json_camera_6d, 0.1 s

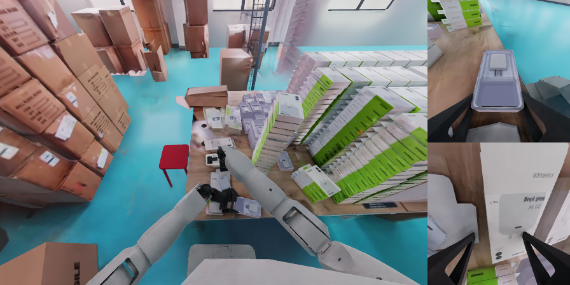R 70 131 879, 6 40 92, -7 -91 40, 90. L 130 336 733, 85 44 27, -21 77 -60, 76. Base. Head 0 52. Camera 804, 0 -62 -78
{"right": {"position": [0.070, 0.131, 0.879], "rotation": [-0.996, 0.091, 0.026, -0.073, -0.914, 0.399], "gripper": 0.090}, "left": {"position": [0.130, 0.336, 0.733], "rotation": [0.475, -0.457, -0.752, -0.209, 0.771, -0.601], "gripper": 0.076}, "base": [0.000, 0.000, 0.000], "head": [0.000, 0.902]}

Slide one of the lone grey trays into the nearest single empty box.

{"right": {"position": [0.072, 0.119, 0.882], "rotation": [-0.996, 0.091, 0.026, -0.073, -0.914, 0.399], "gripper": 0.090}, "left": {"position": [0.130, 0.336, 0.733], "rotation": [0.474, -0.455, -0.754, -0.210, 0.773, -0.599], "gripper": 0.067}, "base": [0.000, 0.000, 0.000], "head": [0.000, 0.902]}
